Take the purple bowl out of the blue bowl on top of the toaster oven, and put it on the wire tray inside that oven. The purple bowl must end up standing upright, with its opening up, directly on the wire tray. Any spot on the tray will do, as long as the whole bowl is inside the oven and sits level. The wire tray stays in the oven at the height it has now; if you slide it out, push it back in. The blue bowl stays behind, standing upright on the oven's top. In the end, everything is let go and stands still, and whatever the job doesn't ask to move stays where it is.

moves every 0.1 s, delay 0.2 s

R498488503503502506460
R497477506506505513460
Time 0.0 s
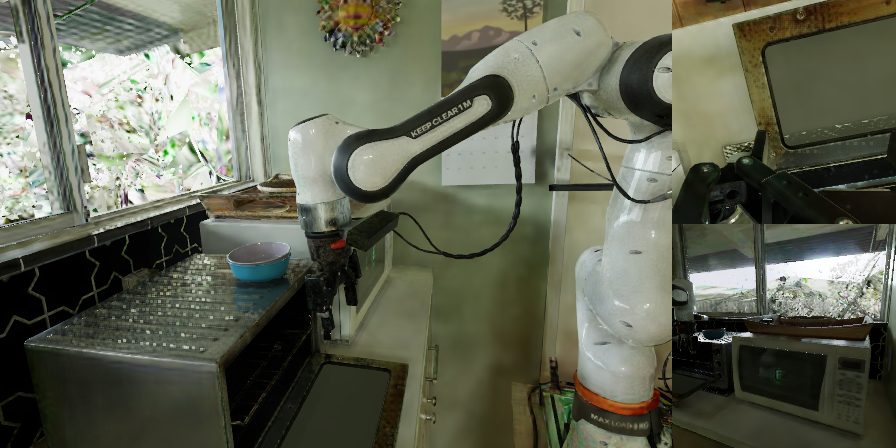C513 R499579420511599501453506412089e608482406

R496466508509507518460
R500460511512509521460
R502458512513509523463
R502460513514509523473
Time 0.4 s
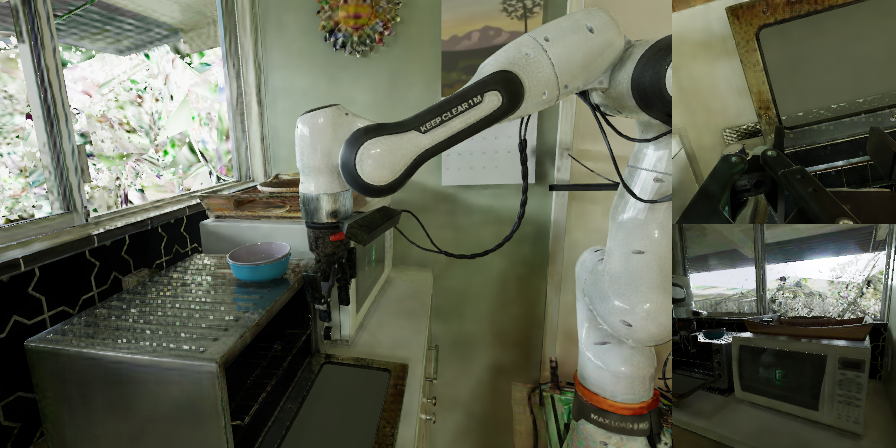C513 R495572422498600505448504415055e614482404

R501463514514509523484
R499465516513510523494
R497467518513510523500
R495468519513510522500
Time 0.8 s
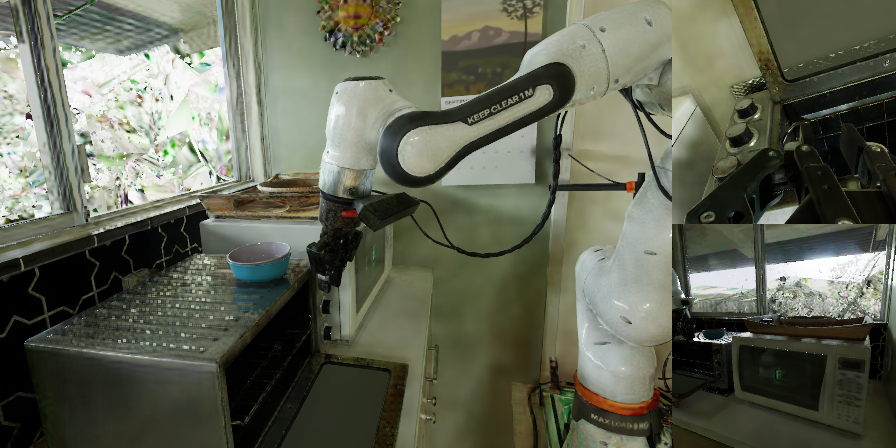C513 R493561424477596517441500419028e626484399

R493470520514510522500
R491471520514510522500
R489472520513510522500
R487473521513510522500
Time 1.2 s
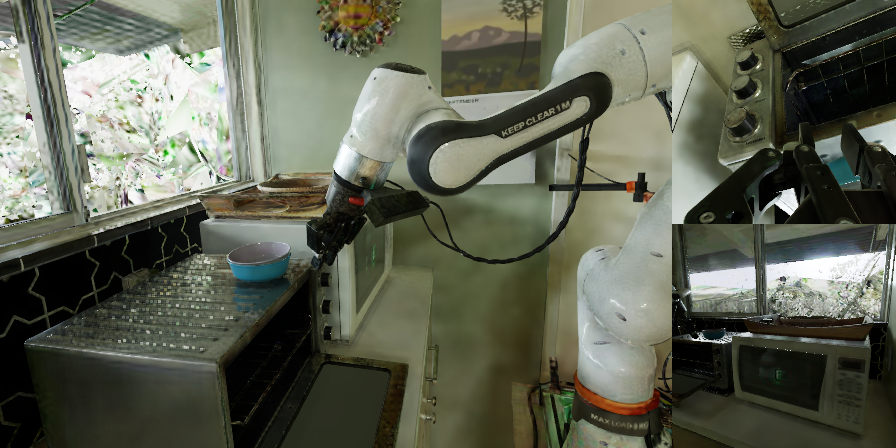C513 R489551428458586529435494424028e634486394

R484475522513510522500
R482477523513510522500
R485483520511509518500
R489488517509507514500
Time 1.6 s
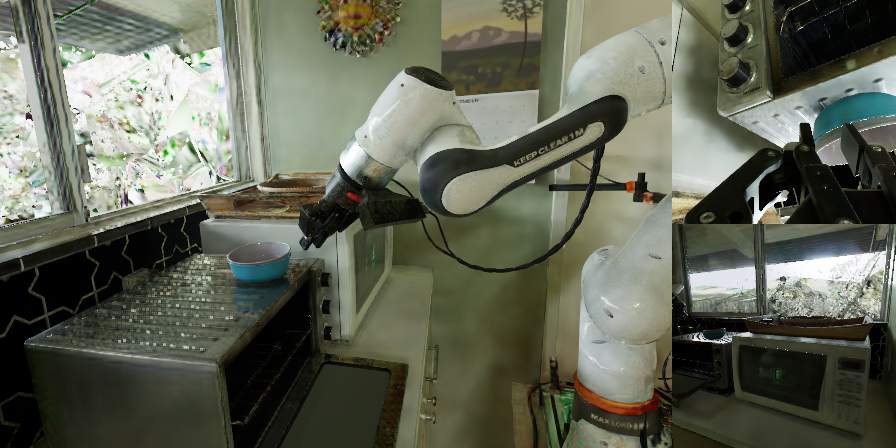C513 R483544433444571542431487429028e635488386

R492491514507506510500
R494491511506504508500
R494491510506504507500
R494491510505504507500
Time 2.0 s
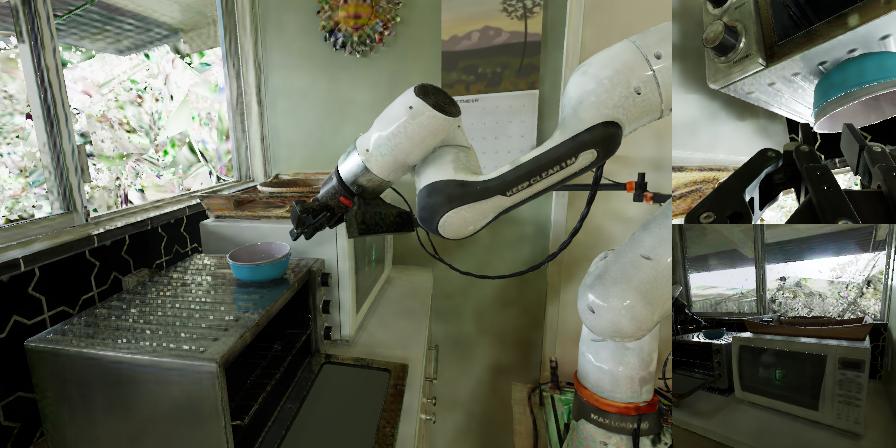C513 R479542436438562549429483432028e631489380

R494492509505504507500
R496493508505503506500
R499495506504502504500
R501496505503502503500
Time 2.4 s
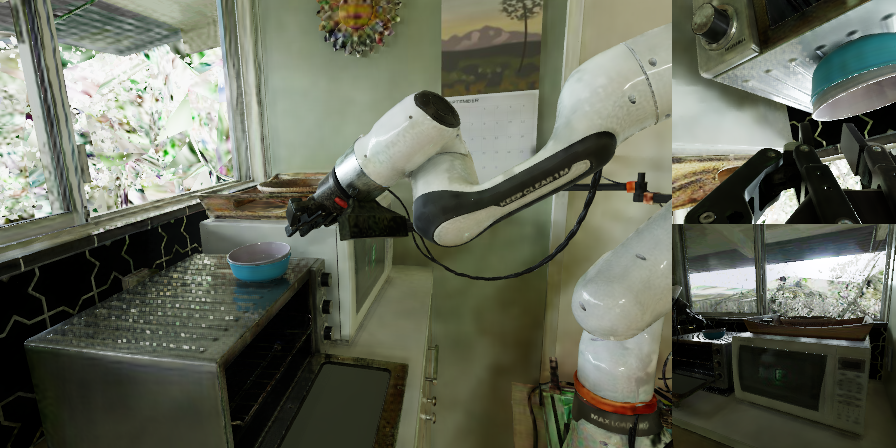C513 R477540437436557552428481433028e629490377

R502496504503501502500
R501496504503501502500
R501496504503501501500
R501497504
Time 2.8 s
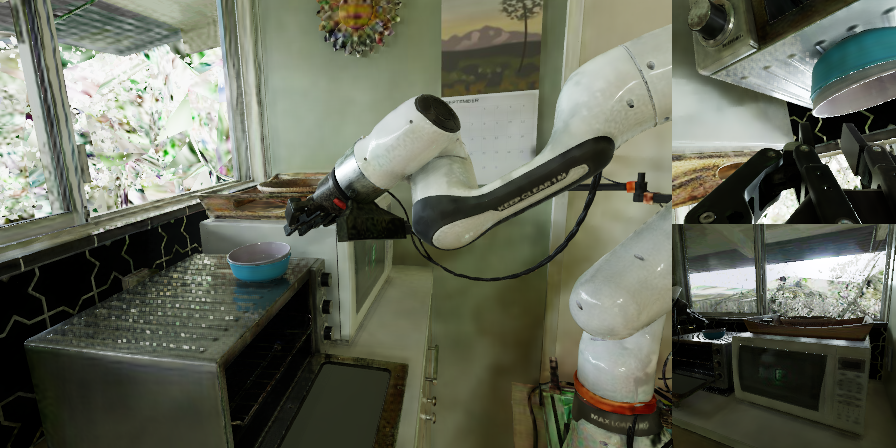C513 R477540438436556552428480433028e628491375

R501498502
hold
hold
hold
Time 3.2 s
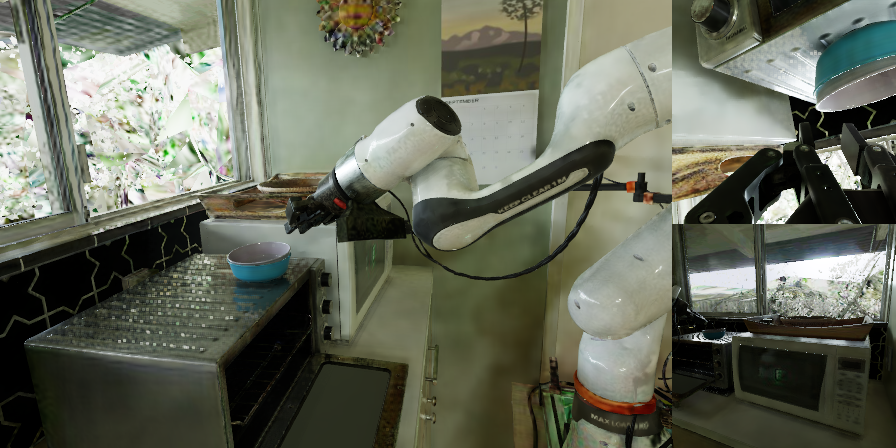C513 R477539439436554554428481433028e628491374

hold
hold
R494506503
R490510506499500499500
R488512507
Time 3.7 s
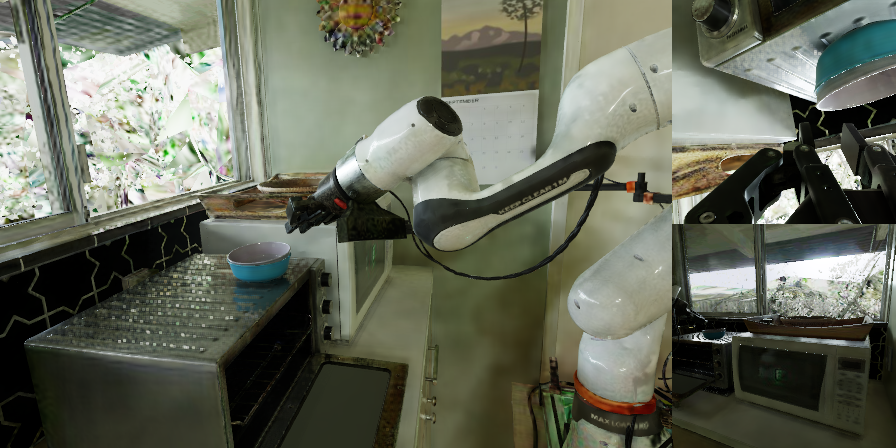C513 R477539439436554555428482433028e628491373

R486514508
R486512507499499499500
R486510505
R487506504
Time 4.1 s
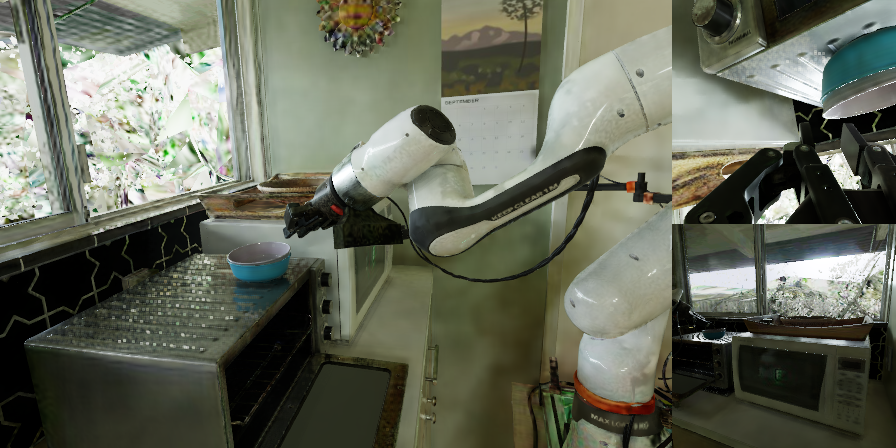C513 R476543441437554555427482434028e624491373

R487505503
R487504503
R486504503
R486503502
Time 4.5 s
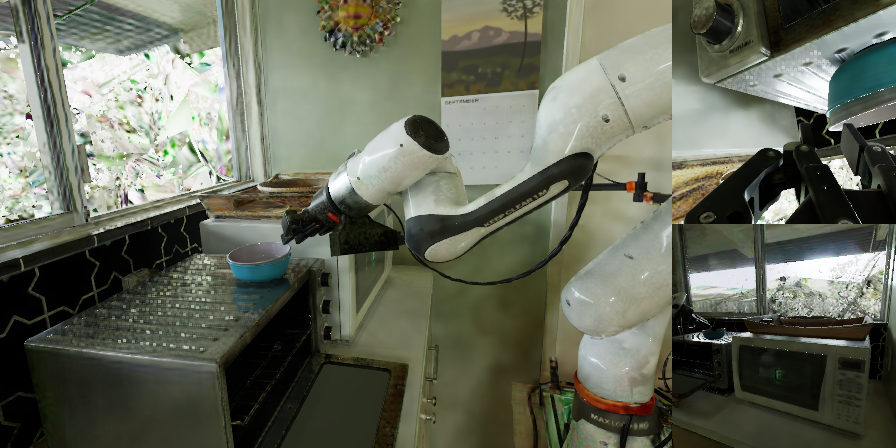C513 R474546443437555555427483434028e621491373

R488500501
R489498500
R490496499
R491496499
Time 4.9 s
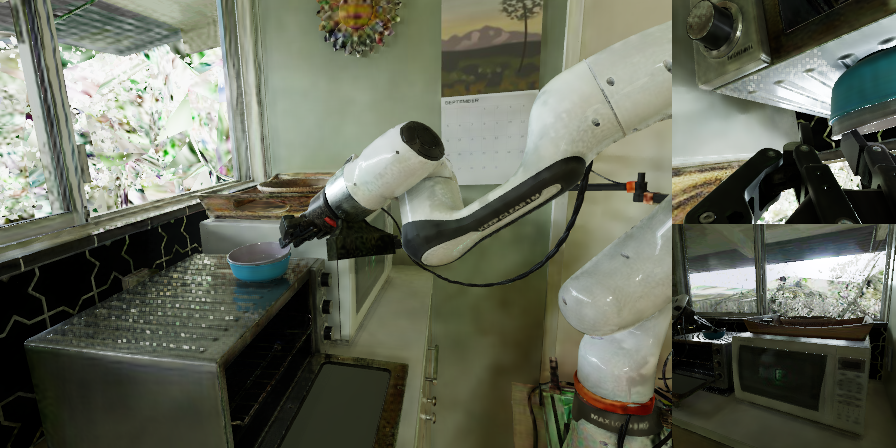C513 R473548444437555555427483434028e619490373

R491496499
R492497499
R494499500
R497500500
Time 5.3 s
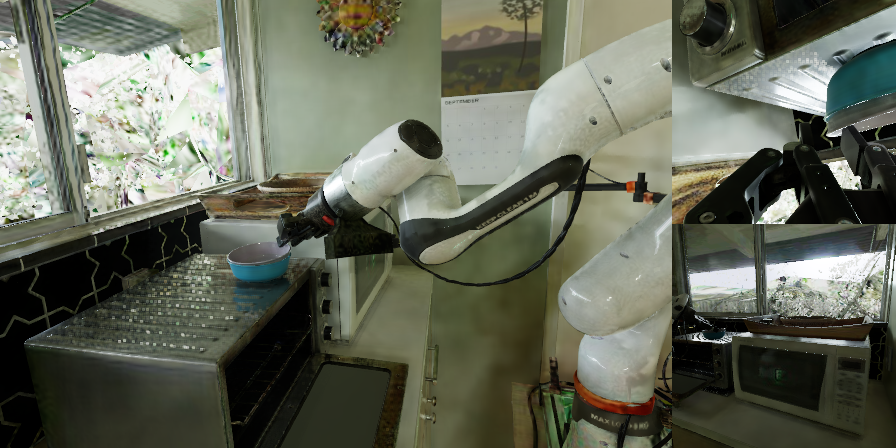C513 R472547443436555554428482433028e618490374

hold
hold
R502500500
R503500500
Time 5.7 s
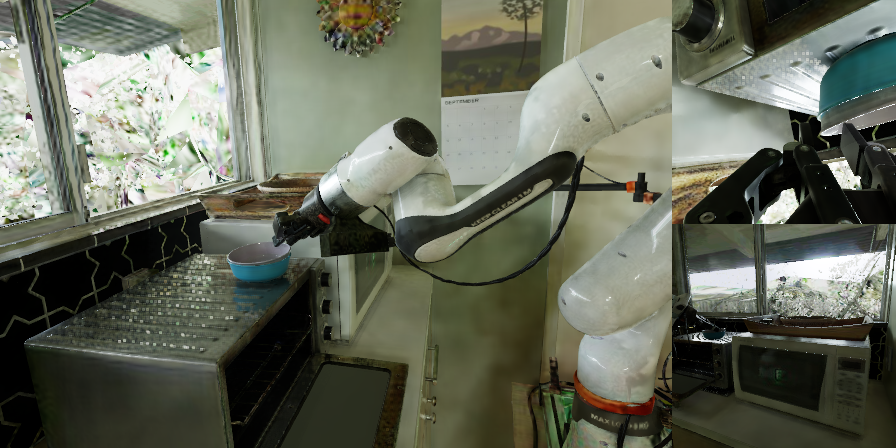C513 R470547443436555553428481433028e617489375

R503500500
R503500501
R503500501
R503500501
R503500500
R502500500
R502500500
hold
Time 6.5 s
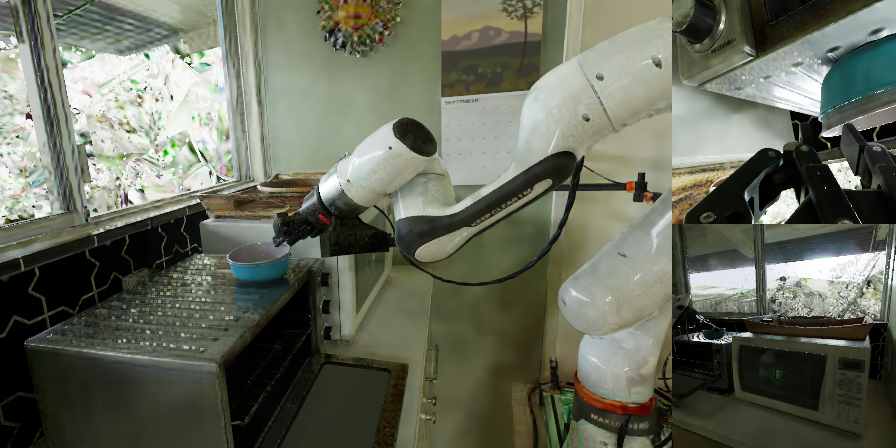C513 R470547443436555554428482433028e617489375

hold
hold
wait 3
R501501500499500499471
R501500499500500499471
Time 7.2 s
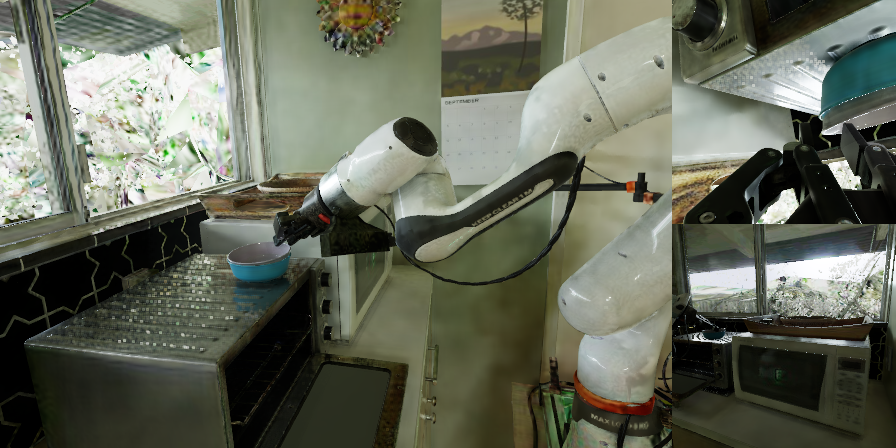C513 R471547443437555554428482433028e617489375

R500500499500500500475
R500499499500499500485
R500499499499499500495
R500500499
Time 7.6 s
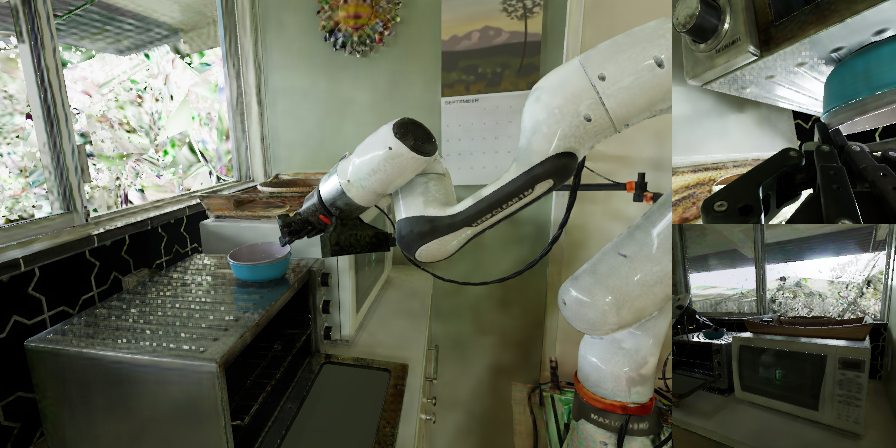C513 R471547444437555555427482434002e617489375

R500500499
hold
hold
hold
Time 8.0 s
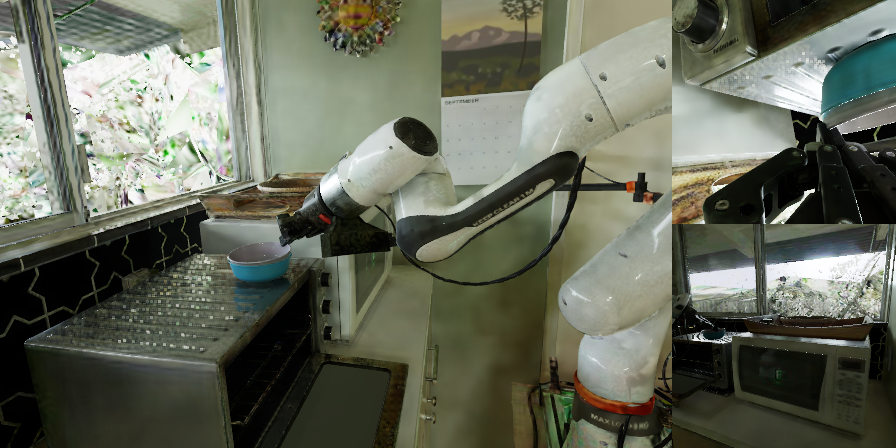C513 R471547443437555554428482433002e618489375

hold
hold
R499495500
R498489500
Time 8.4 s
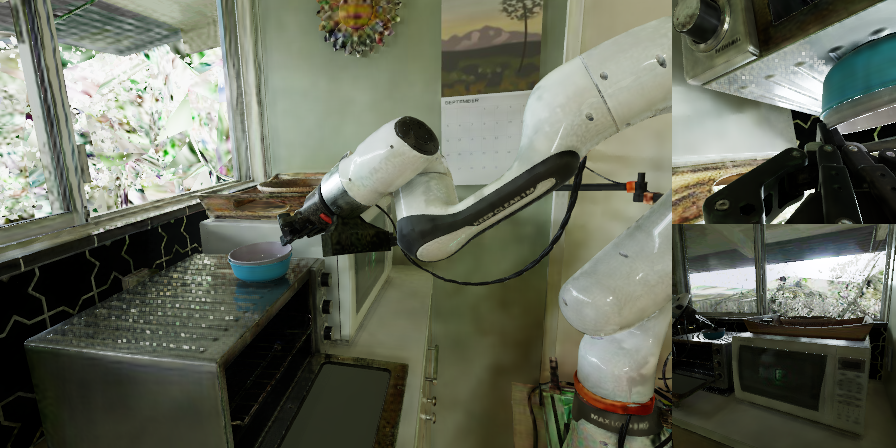C513 R471547443437555554428482433002e618489375

R499476499
R500465499
R506459496
R513457494
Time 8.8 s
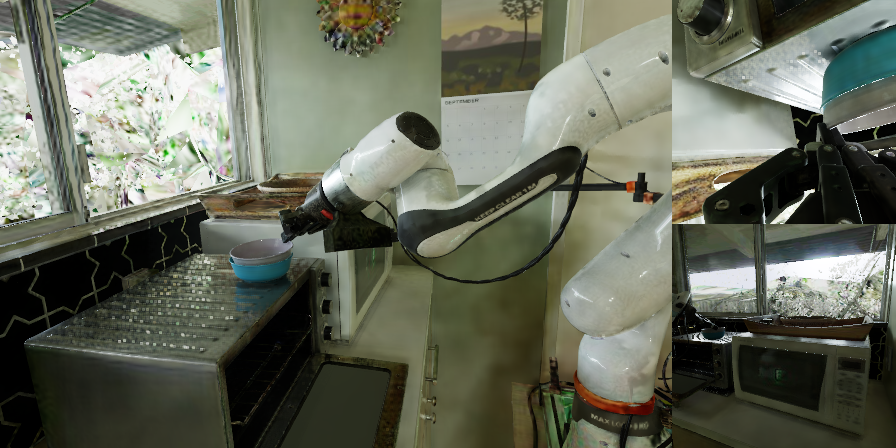C513 R472543444437556553428482433002e621489377

R512469494
R509480495
R505489497
R502494499
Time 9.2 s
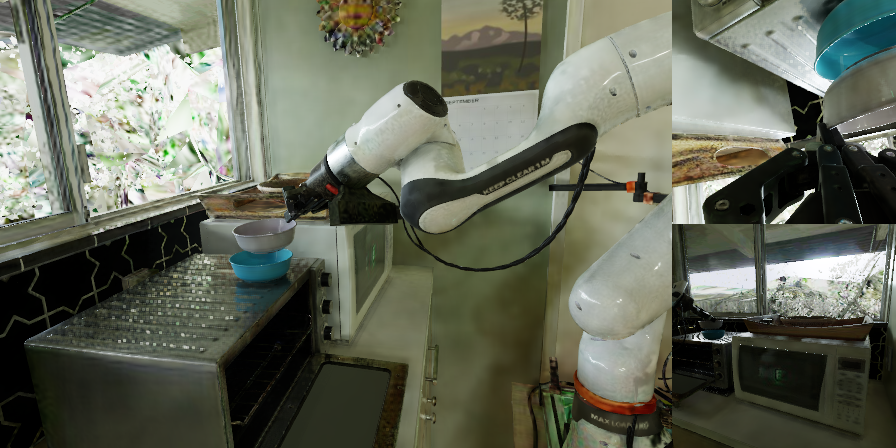C513 R475534443436556553428482433002e626489379

R501496500
R501496500
R500496500
R500496500
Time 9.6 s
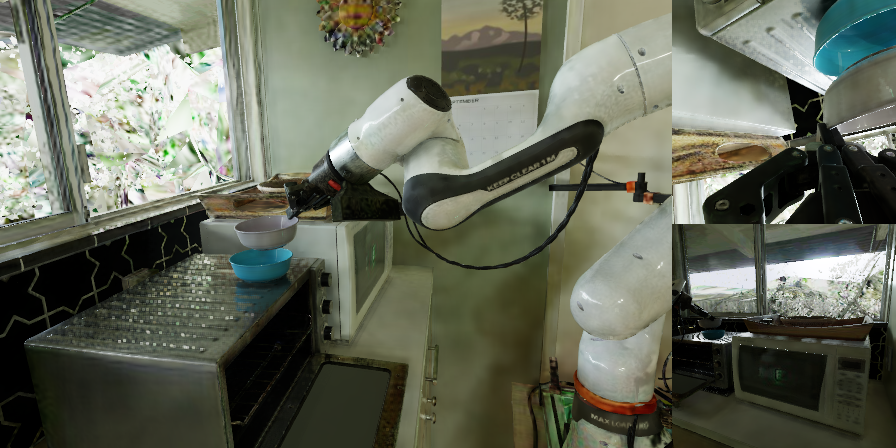C513 R475533442436556553428482433002e628489378

R499497500
R499498500
hold
hold
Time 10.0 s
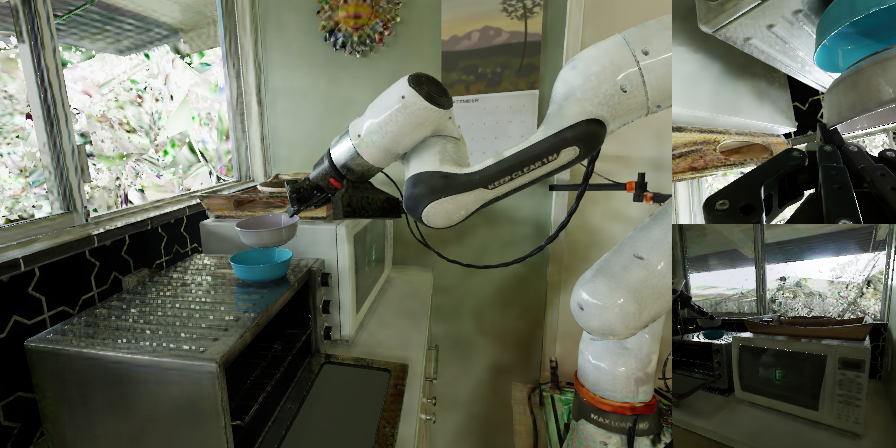C513 R476532442436556553428482433002e628489378

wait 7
R511502492
R523503484
R535505475499500501498
R535505476
R542506475
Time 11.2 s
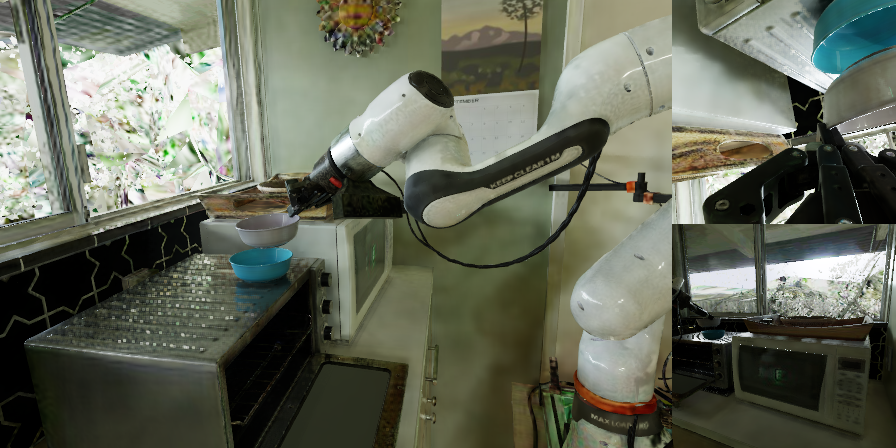C513 R477532440437556553428482433002e631491377

R547507476499500502498
R551508475498500503498
R542507480498500503498
R542511480498500503498
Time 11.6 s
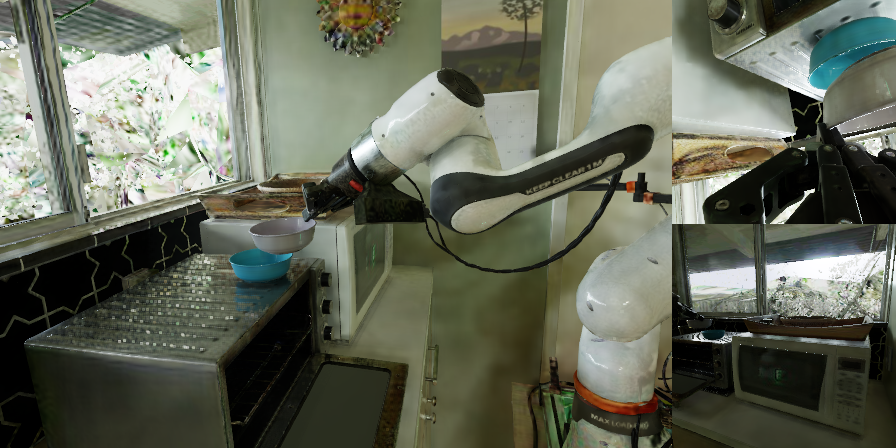C513 R486533432437556553428481433002e641495374

R542516479498500503498
R545521477497500503498
R537518482497500503498
R533525483497501503498
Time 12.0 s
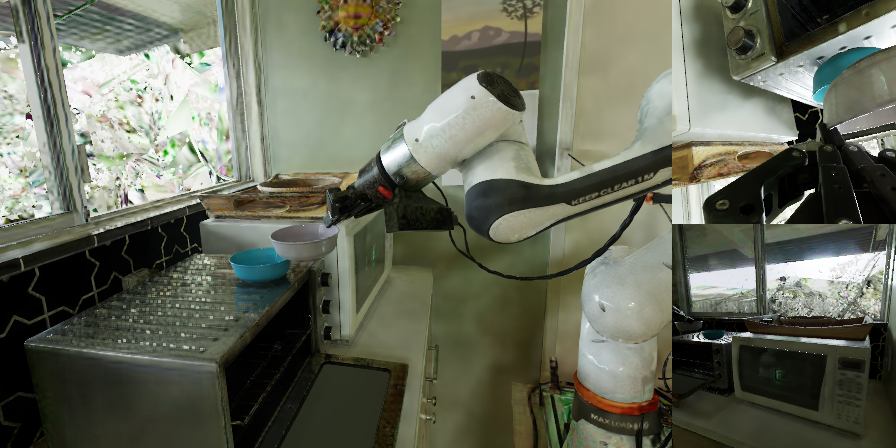C513 R496536425436556552428481433002e652502372

R529532484497501503498
R528541483497501503498
R522534487497501503498
R516537490498501504498
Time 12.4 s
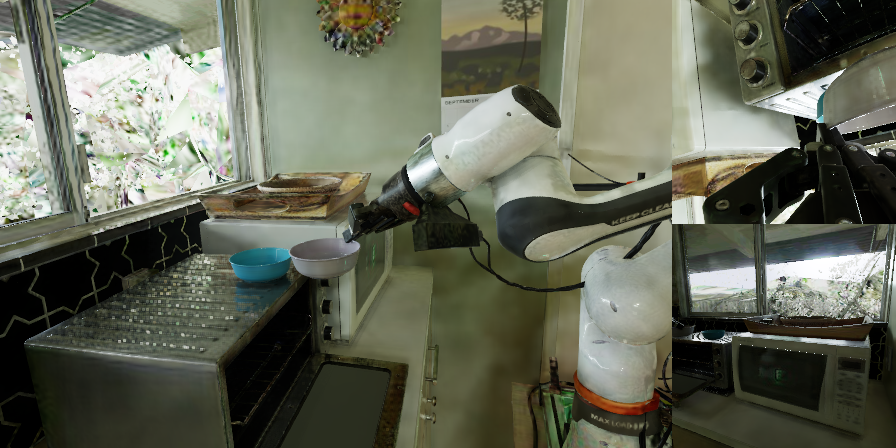C513 R503543420436557552428480433002e661508372

R511539492498501504498
R506546492498500504498
R504537493498500505498
R497538496498499505498
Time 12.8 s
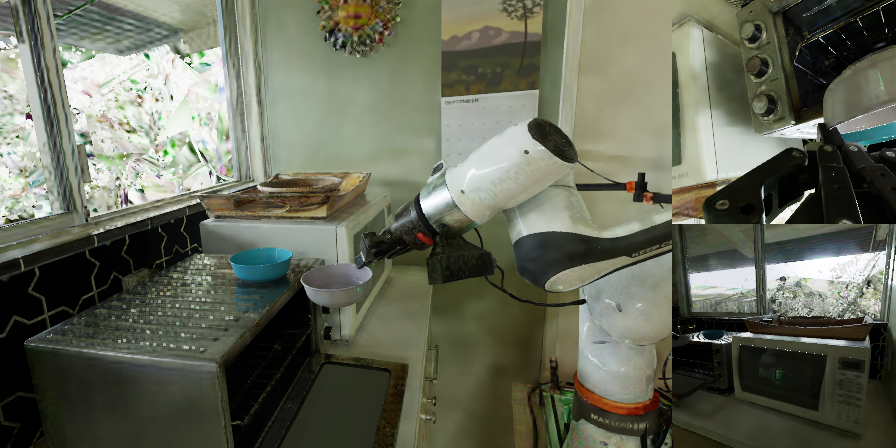C513 R507554417437557553427481434002e663511371

R490539498498499505498
R486541499498500504498
R475537504497500503498
R464530506497500503498
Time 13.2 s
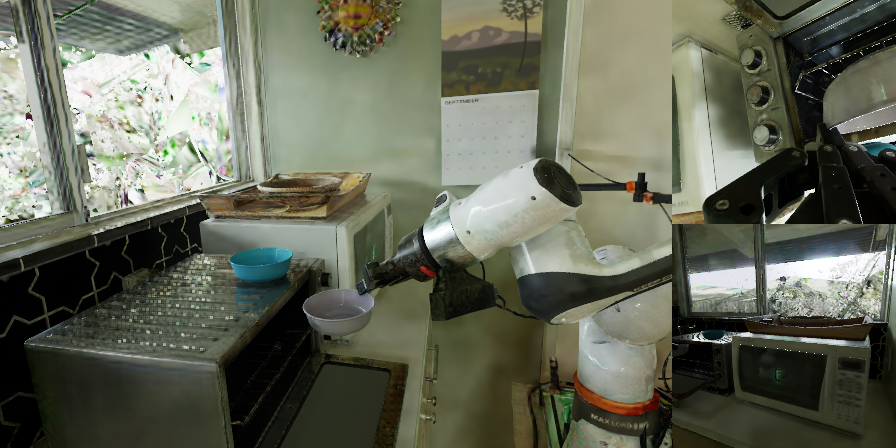C513 R506565416436556553428480434002e659511367

R467520506496499503498
R460513506496499502498e438475488
R457508504496499502498
R462505500496498502498
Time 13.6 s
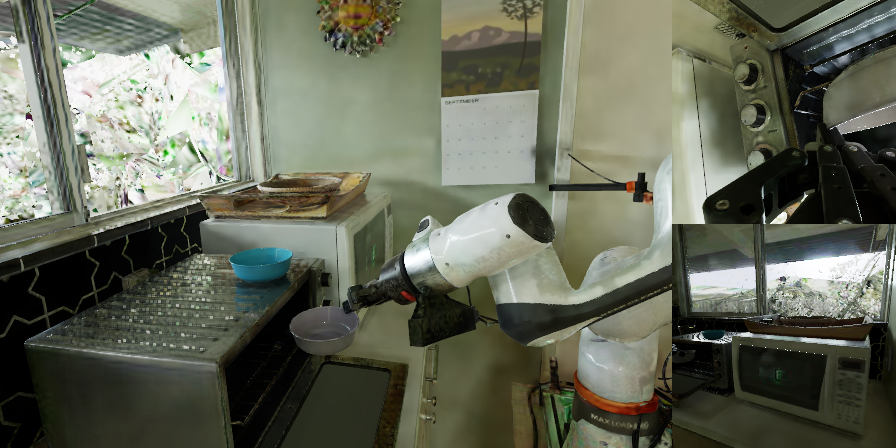C513 R498572419436555554427480434002e646507360

R464504500496498502498
R467503499497498502498
R470503499497498503498
R473503498497498503498
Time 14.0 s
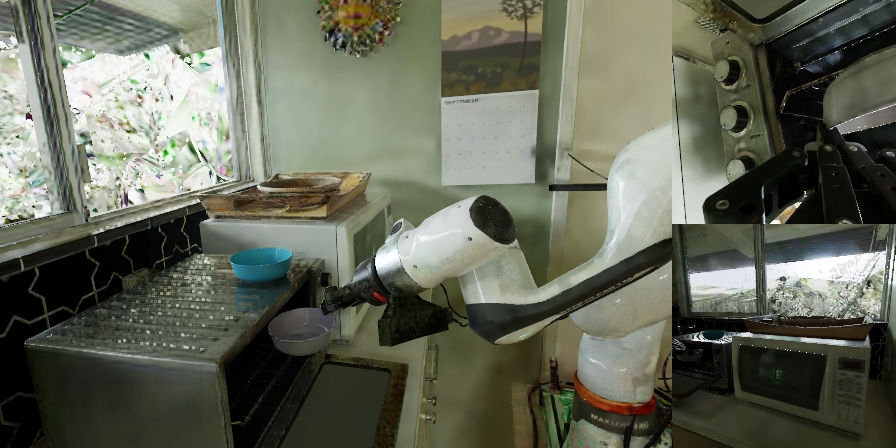C513 R489573421437556553427480435002e632503358

R479502498498498503498
R483503497498498503498
R486504496498498503498
R487505496498498503498
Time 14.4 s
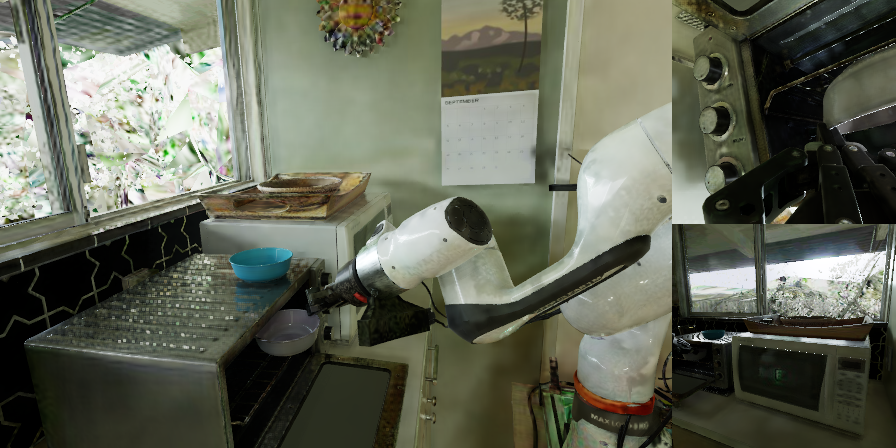C513 R483574423437556553427479435002e625502357

R488505496498498503498
R488505497498498503498
R489504497498498503498
R491503496498498503498
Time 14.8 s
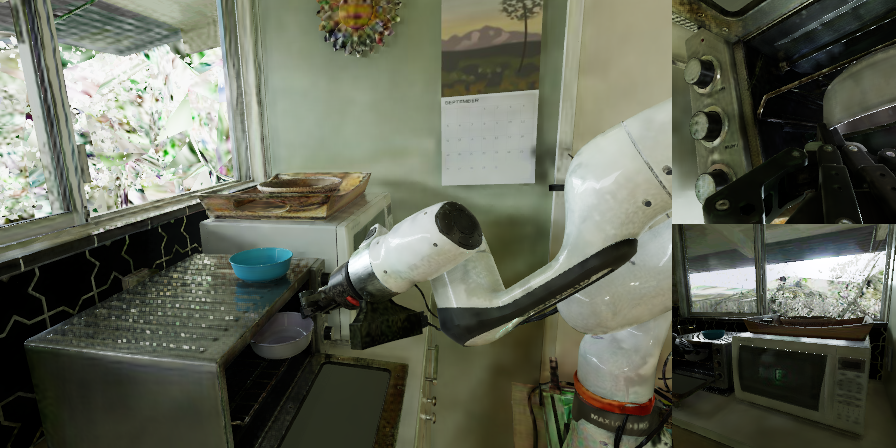C513 R480575423437556553427479435002e621502356

R493502495498497502498
R495501494498497502498
R496501494498497502498
R497501495498498502498
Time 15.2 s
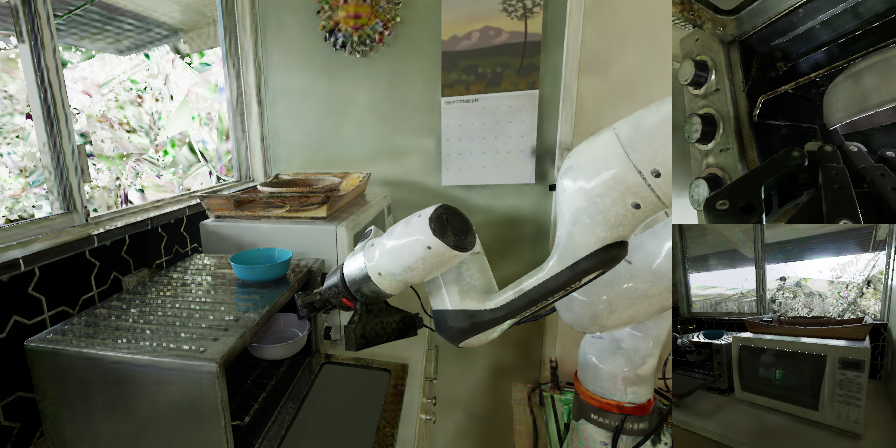C513 R479576423437556553427479435002e619502356

R497501495498498502498
R498501496498498502498
R499501498
hold
